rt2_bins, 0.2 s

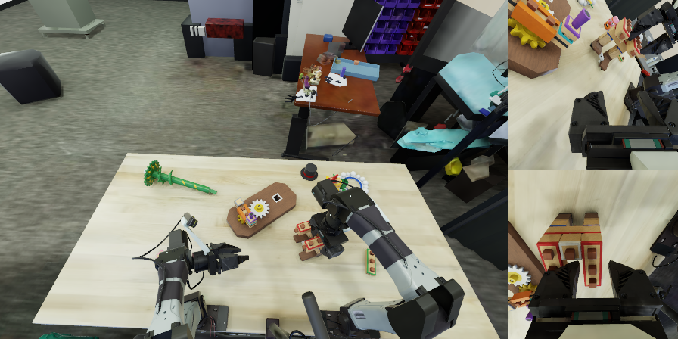R 215 -150 144, -1 0 -100, -94 -35 1, 49. L 176 116 135, 34 -90 -26, -53 -41 74, 57. Camera -58 76 865, 63 1 -78, 4 -100 2

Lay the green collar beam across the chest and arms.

0 127 127 139 129 128 137 118 128 128 128 128 128 128 97
